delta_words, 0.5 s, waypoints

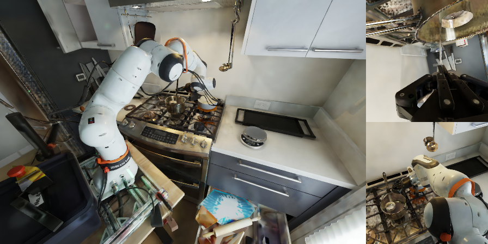R -58 427 1053, -76 33 55, -63 -19 -75, 3. Camera 648, -1 59 81, 100 2 0

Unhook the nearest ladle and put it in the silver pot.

R left 1 down 30 away 8 cw 1 tipright 1 close 3
